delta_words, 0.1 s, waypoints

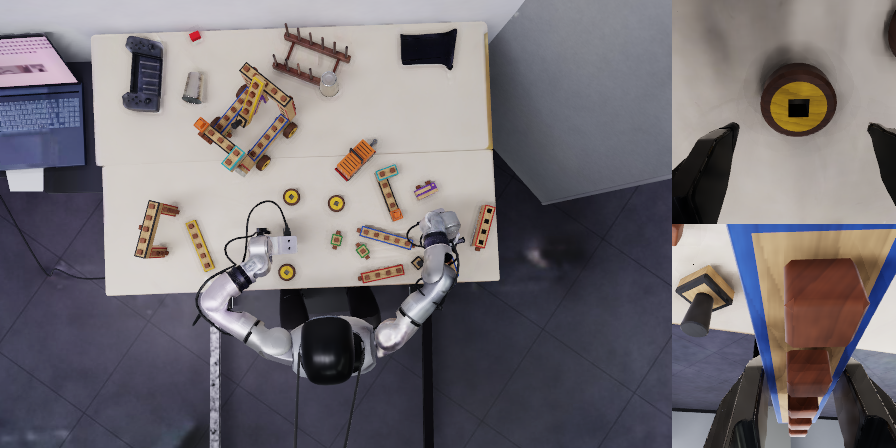R 314 1420 -13, 13 90 -42, 95 0 30, 31. L -198 1448 1, 0 100 0, 5 0 -100, 71. Camera 1505, 0 100 5, 100 0 0

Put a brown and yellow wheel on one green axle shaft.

R right 0 tipaway 0 close 31 L left 1 down 14 away 1 tipaway 0 open 1
